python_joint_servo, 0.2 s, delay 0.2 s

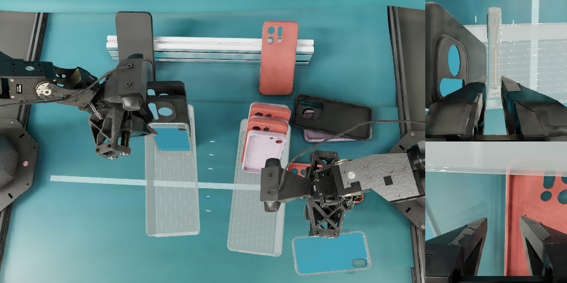R joints 12 -5 47 2 47 13, -49 -214 36, 0 0 -100, 100 -4 0, 28. L joints 16 -14 42 -27 30 31, 55 102 139, -7 -60 -80, -99 -4 11, 10. Camera -158 -31 790, 28 3 -96, 4 -100 -2
right.servo_j([0.203, -0.079, 0.820, 0.026, 0.829, 0.218])
right.gripper.move(0.028)
left.servo_j([0.279, -0.253, 0.738, -0.470, 0.525, 0.538])
left.gripper.move(0.010)

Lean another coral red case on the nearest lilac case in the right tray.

right.servo_j([0.200, -0.037, 0.840, 0.023, 0.774, 0.218])
right.gripper.move(0.029)
left.servo_j([0.279, -0.253, 0.738, -0.469, 0.525, 0.539])
left.gripper.move(0.000)
